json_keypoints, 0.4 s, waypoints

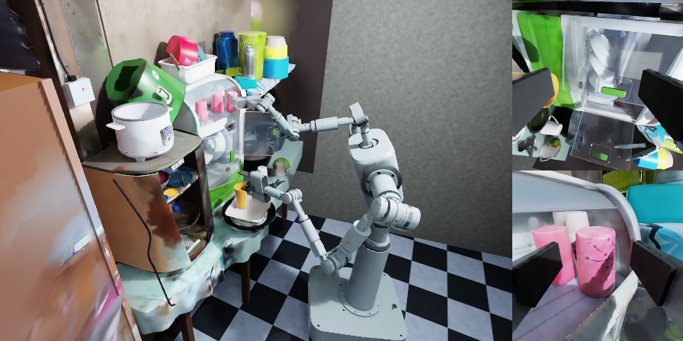R 799 -402 660, 55 -83 -11, -83 -55 -4, 75. L 707 -8 347, 78 -61 -14, 16 -2 99, 88. Base. Camera 461 1326 1238, 11 -85 -52, -99 -13 0
{"right": {"points": [733.0, -302.5, 672.9, 838.8, -375.6, 661.8, 759.7, -427.9, 658.2]}, "left": {"points": [613.6, 65.1, 363.7, 715.5, -9.7, 400.1, 698.4, -7.1, 293.7]}, "base": [0.0, 0.0, 0.000]}

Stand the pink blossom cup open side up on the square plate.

{"right": {"points": [766.1, -349.3, 660.9, 872.3, -421.8, 649.3, 793.1, -474.7, 646.2]}, "left": {"points": [613.5, 65.1, 363.6, 715.4, -9.6, 400.4, 698.4, -7.2, 293.8]}, "base": [0.0, 0.0, 0.001]}
